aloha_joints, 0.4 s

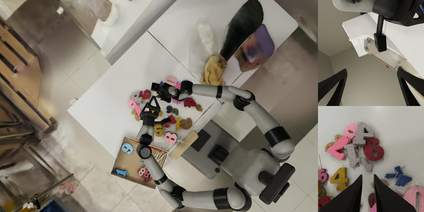R joints -59 15 -48 -65 74 51 5, 607 -16 101, 43 41 -80, 46 -87 -20, 20. L joints -45 37 -24 -89 -46 -43 -23, 602 48 283, 52 -78 -34, 9 45 -89, 86. Camera 517 95 1366, 3 -5 -100, -78 -63 0
[-0.789, 0.646, -0.412, -1.562, -0.809, -0.749, -0.399, 0.96, -1.028, 0.267, -0.842, -1.127, 1.292, 0.884, 0.082, 0.22]

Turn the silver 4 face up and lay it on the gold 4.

[-0.796, 0.553, -0.346, -1.455, -0.895, -0.836, -0.249, 0.96, -0.999, 0.232, -0.887, -1.158, 1.263, 0.839, 0.132, 0.22]
